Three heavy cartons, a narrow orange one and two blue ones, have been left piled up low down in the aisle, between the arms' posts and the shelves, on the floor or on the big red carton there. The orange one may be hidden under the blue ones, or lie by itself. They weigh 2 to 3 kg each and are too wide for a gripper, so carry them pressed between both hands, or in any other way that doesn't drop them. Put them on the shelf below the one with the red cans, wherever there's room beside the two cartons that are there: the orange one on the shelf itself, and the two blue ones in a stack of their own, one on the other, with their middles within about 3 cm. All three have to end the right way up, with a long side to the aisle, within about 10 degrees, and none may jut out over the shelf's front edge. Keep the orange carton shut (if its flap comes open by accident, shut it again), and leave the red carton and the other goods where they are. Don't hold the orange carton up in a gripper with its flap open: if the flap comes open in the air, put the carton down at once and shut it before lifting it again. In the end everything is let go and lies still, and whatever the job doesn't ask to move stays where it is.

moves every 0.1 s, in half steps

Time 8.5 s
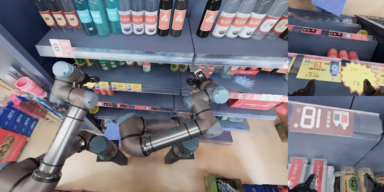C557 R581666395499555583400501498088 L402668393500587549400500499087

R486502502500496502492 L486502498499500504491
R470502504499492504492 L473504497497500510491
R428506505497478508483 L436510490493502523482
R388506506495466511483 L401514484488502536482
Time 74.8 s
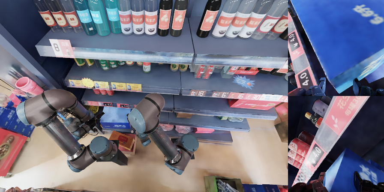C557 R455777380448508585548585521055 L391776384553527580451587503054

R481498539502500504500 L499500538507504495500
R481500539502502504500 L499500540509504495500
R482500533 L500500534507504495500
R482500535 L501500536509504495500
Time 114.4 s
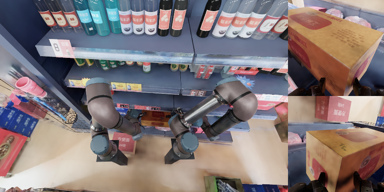C557 R549782374441568543424436498055 L491781383555561556425566502054

R535504490507508509500 L560504496
R529504490507508509500 L554504497
R527508491507508509500 L554508497
R525512489509510511500 L552514499
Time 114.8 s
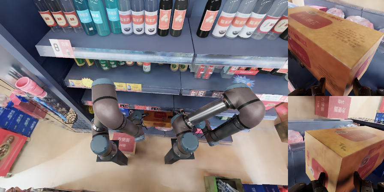C557 R554784373441565547425434499055 L495783383555561557425566502054

R519512490507508509500 L546512500
R517516492509508511500 L545516502503500496500
R515520492509510511500 L545520502503498496500
R511516495509508509500 L539518503503498494500
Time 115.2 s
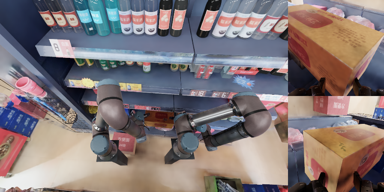C557 R557786372441562552427431499055 L499786383554561558424565502054

R512522497509508511500 L539522505503498494500
R510524499511508511500 L537526507503498494500
R506522499509508511500 L533522506503498494500
R504524503509508511500 L531524508501498494500
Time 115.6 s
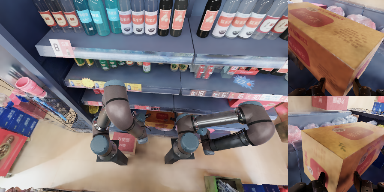C557 R559790372441557557430429499055 L501789384553560560425566501054

R501528506509508511500 L530528510501498494500
R499526506509506511500 L528526513501498494500
R497528510509508511500 L524528515503498494500
R496530513510508513500 L523530519503496494500
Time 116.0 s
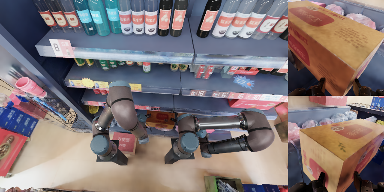C557 R561794373441553561432427498055 L502793385553560561425566501054

R496528515510508513500 L521528520503496494500
R494530519510508513500 L519530524503496494500
R493530521510508513500 L517530526503496494500
R491530525510508513500 L516530530503496494500
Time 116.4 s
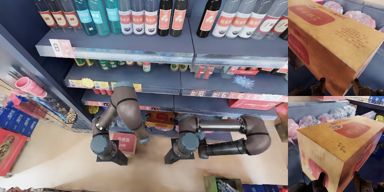C557 R561798375442548566435424498055 L502798388551559562425566500054

R491524521509506511500 L513524527503496494500
R489522526509506511500 L512522529503496494500
R486520530509506511500 L510520531503494494500
R486520534510506513500 L510520535503494494500
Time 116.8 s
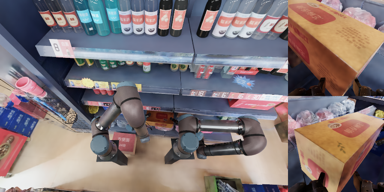C557 R561802378443543570437422497055 L501802391550558564425566499054

R486518532510506513500 L510518535503494494500
R484516534508506513500 L509516537503494494500
R484514536507504511500 L509512539503494494500
R485512540507504511500 L509510541503494494500
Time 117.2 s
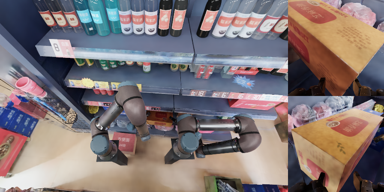C557 R560804383443538573440420496055 L500804395548557567425566497054

R483508542507504511500 L509508543503494494500
R483506544507504511500 L509504543503494494500
R483504544507504509500 L509502543505494495500
R483502544505502509500 L509500543505494495500
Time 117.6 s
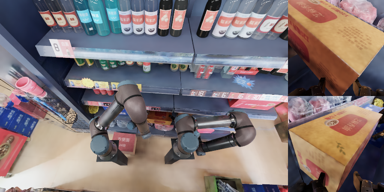C557 R559806388444534576443418494055 L499806400546556569426567496054

R483500544505502509500 L509498543505494495500
R485498544505502509500 L509496543505494493500
R486496546505502507500 L510494545505494493500
R486496546505502507500 L510492545505492493500
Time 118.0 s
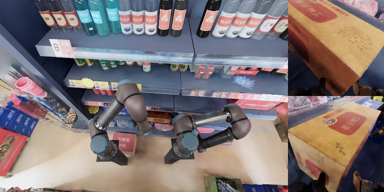C557 R558806394444530577445417493055 L497807405544555571426567495054

R486496546507502507500 L510492545505492493500
R486498546507502507500 L509492543505492495500
R486498546507502507500 L508492545505492495500
R487498540505500505500 L509492537505494495500
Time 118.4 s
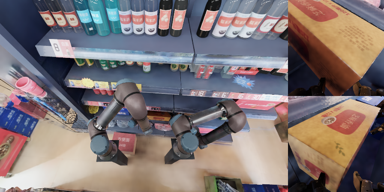C557 R558806399445527579447416491055 L496807410541553574426567493054

R487498538505500505500 L509494537505494495500
R489500538505500505500 L508494535505494495500
R490500530505502505500 L510494531505496495500
R490500530505502505500 L512494529505496495500
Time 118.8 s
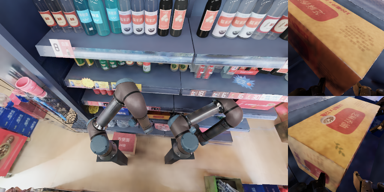C557 R557806404445524580448415490055 L495807414539552576426567492054

R489502528504502503500 L512496529505496495500
R491500521 L513496523505496495500
R490502519 L513496523505496495500
R490502519502500504500 L513498521505496495500
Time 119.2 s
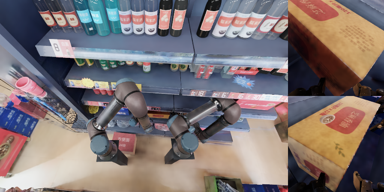C557 R557807407446522581449415489055 L495807417537551578427567491054

R492502515 L512496517503498496500
R492504515 L512498517503498496500
R492506515502500504500 L514500516503498496500
R494504513 L514500514503498496500
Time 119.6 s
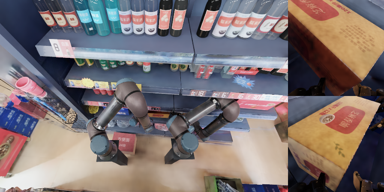C557 R557808409446521581449414489055 L494808418536550579427567491054

R493506509504502503500 L514502512505498495500
R495508505 L515504508505498495500
R494510503 L515506508505498495500
R494512501502504504500 L515508504503498496500
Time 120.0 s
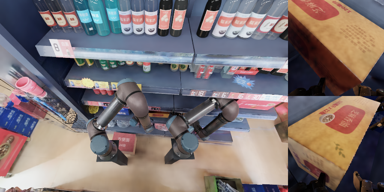C557 R557809410447519582450414488055 L494809419535549580427568491054

R494512501 L515508504
R492510501 L514506502
R492510499 L516504502
R492508499 L516504502503500496500
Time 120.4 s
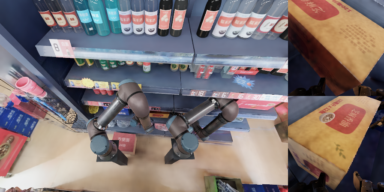C557 R557810410448519583450414488055 L494811419535548580427568491054

R492506499502500502500 L516504502
R492506499 L516502502
R494506499 L516502502
R494504499 L516500502
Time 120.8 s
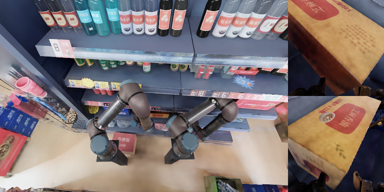C557 R557812410448518583450414487055 L494812419534548581427568491054

R494504499 L518500502
R494504499500502502500 L518500502
R494504499 L518500502
R494506497 L518500502
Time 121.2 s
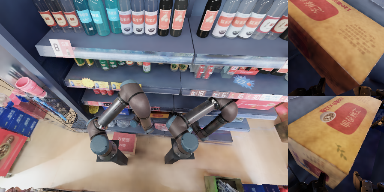C557 R557812410448518584450414487055 L494813419534548581427568491054

R492504497 L518500502503500496500
R494504497 L519500504
R492504497 L518500502
R494504497 L518498502
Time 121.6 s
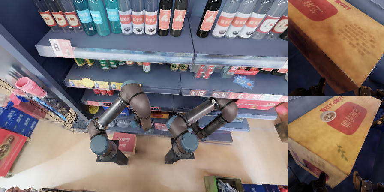C557 R556813410449517584450414487055 L494814419533547582427568491054

R494504497 L518498502
R494504497 L518496502
R494504497 L518494502
R494504497 L518494502
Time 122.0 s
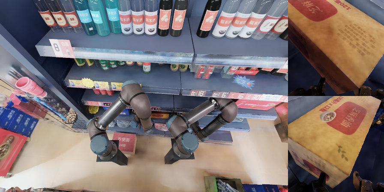C557 R556813410449517584450414487054 L494814419533547582427568491054

R494504497 L518494502
R494504497 L518494502
R494504497 L518494502
R494502497 L518494502
R494502499 L518494502
R494502499 L518494502
R494502499 L518494502
R496502497 L516494502
R496502497 L516494502
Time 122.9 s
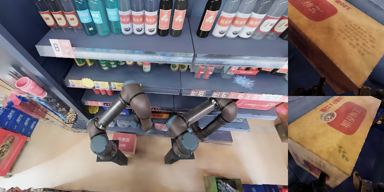C557 R556813410449517584450414487054 L494814419533547582427568491054

R499502496 L510494503
R503502496 L504494503
R507502493 L502492500
R509502491 L498492496
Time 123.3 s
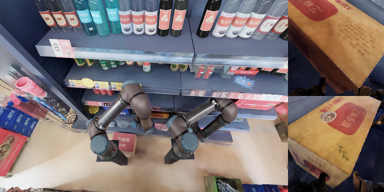C557 R557813410449517584451414487054 L494814419534546582428569491054

R510502487 L493490495
R510500487 L491490493
R512500486 L489490491
R512498486 L487492492
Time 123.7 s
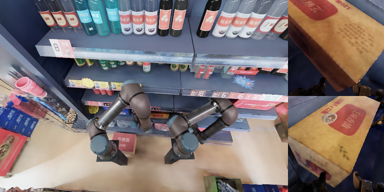C557 R558813408449517584451414488054 L493813419535546582428569492053

R514498484 L486490488
R514500480 L486488486
R515498476 L486486484
R515498474 L486486482
